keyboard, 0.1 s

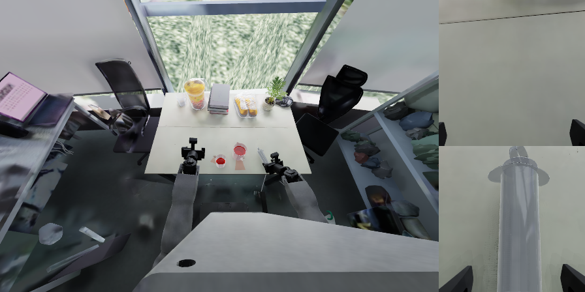R 346 823 270, -24 73 64, 94 0 35, 64. L -153 714 329, -7 62 78, 99 12 -1, 89. Base. Camera 874, 1 90 44, 100 -1 0

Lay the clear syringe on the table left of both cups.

R> a3 f8 w6
